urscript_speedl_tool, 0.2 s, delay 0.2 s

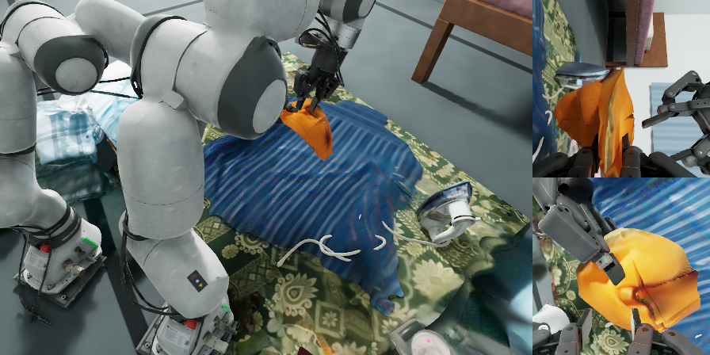R 111 520 673, -32 92 -20, 86 38 35, 46. L 85 575 703, 86 4 -50, 4 -100 -1, 24. Camera 881, 0 78 63, 100 0 0

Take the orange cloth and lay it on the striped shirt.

speedl(in_tool([-0.036, -0.017, -0.084, 0.00, 0.00, 0.00]), a=5) # right
rq_move(125) # right
speedl(in_tool([-0.002, -0.021, -0.020, 0.08, -0.07, 0.03]), a=5) # left
rq_move(255) # left
